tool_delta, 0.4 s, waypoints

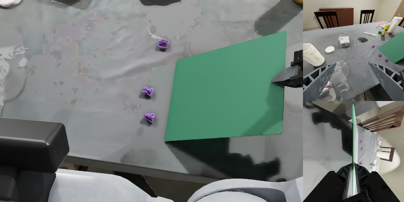R 135 694 296, -75 65 13, -64 -76 11, 4. L -540 561 308, 41 59 69, 87 -1 -50, 82. Camera 858, -16 92 36, 99 17 0

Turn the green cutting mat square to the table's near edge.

R503470504501500500496 L500500500500500500501
